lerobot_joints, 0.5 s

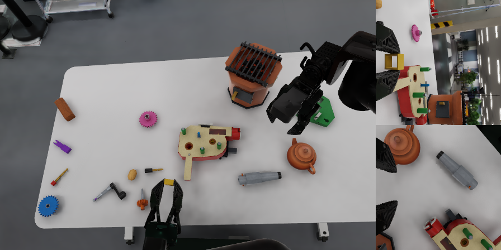R joints -75 -42 83 -72 3 -20 80, 493 -194 108, -13 15 -98, 66 75 3, 47. L joints 14 43 -55 -111 11 -16 56, 338 125 69, 99 -6 -15, -7 -99 -8, 26. Camera 155 -3 854, 42 9 -90, 3 -100 -9
{"right_j1.pos": -74.9, "right_j2.pos": -41.5, "right_j3.pos": 83.2, "right_j4.pos": -72.2, "right_j5.pos": 3.4, "right_j6.pos": -19.6, "right_j7.pos": 80.4, "right_grip.pos": 50, "left_j1.pos": 13.8, "left_j2.pos": 43.4, "left_j3.pos": -54.9, "left_j4.pos": -111.4, "left_j5.pos": 11.5, "left_j6.pos": -15.9, "left_j7.pos": 56.5, "left_grip.pos": 27}

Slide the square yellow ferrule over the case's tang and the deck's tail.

{"right_j1.pos": -73.5, "right_j2.pos": -37.2, "right_j3.pos": 80.2, "right_j4.pos": -59.5, "right_j5.pos": -9.1, "right_j6.pos": -21.9, "right_j7.pos": 86.3, "right_grip.pos": 51, "left_j1.pos": 7.0, "left_j2.pos": 45.8, "left_j3.pos": -55.2, "left_j4.pos": -113.4, "left_j5.pos": 5.1, "left_j6.pos": -12.2, "left_j7.pos": 50.3, "left_grip.pos": 0}
